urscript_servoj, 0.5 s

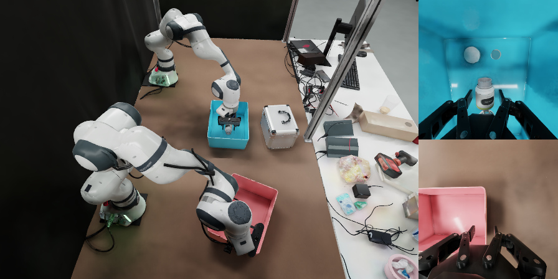R joints -22 7 4 -130 5 137 -2, 504 -683 150, 2 6 -100, -35 -93 -6, 53. L joints -46 42 -1 -94 2 136 43, 476 32 31, 0 1 -100, -100 0 0, 67. Camera 431 -981 1180, -5 62 -78, 100 8 0
servoj([-0.3897, 0.1184, 0.0678, -2.2771, 0.0819, 2.3932, -0.0273]) # right
rq_move(103) # right
servoj([-0.7962, 0.7351, -0.0207, -1.6371, 0.0328, 2.3706, 0.7451]) # left
rq_move(60) # left

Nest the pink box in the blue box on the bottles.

servoj([-0.3860, 0.2059, 0.0692, -2.2964, 0.0844, 2.5018, -0.0305]) # right
rq_move(102) # right
rq_move(52) # left
